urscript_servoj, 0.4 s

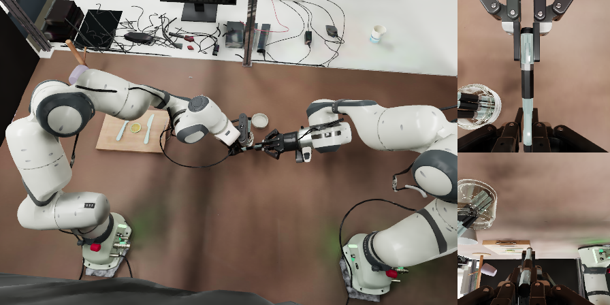R joints 19 12 18 -139 107 134 30, 364 -69 166, -2 89 -45, -100 -2 0, 15. L joints 7 32 -57 -128 28 164 22, 362 7 134, 1 -45 -89, -100 -2 0, 12. Camera -146 23 1168, 43 3 -90, 8 -100 1
servoj([0.3371, 0.2051, 0.3146, -2.4176, 1.8668, 2.3343, 0.5218]) # right
rq_move(211) # right
servoj([0.1156, 0.5671, -1.0002, -2.2258, 0.4938, 2.8548, 0.3828]) # left
rq_move(219) # left

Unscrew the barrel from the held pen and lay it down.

servoj([0.3543, 0.2040, 0.2988, -2.4179, 1.8657, 2.3287, -0.1558]) # right
rq_move(254) # right
servoj([0.1173, 0.5670, -0.9989, -2.2283, 0.4947, 2.8562, 0.3832]) # left
rq_move(255) # left
